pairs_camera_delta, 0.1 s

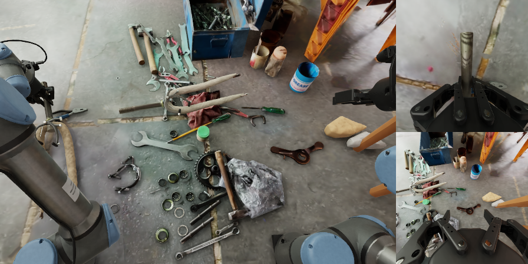R 414 -83 621, -5 0 100, 100 2 5, 87. L -674 -128 1019, -5 43 90, 94 -28 18, 26. Camera 880, 4 -47 -88

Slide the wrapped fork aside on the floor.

L: position x=-11 y=+4 z=-3 rotation rx=+0.2 ry=-0.9 rz=-1.5 grip=-26
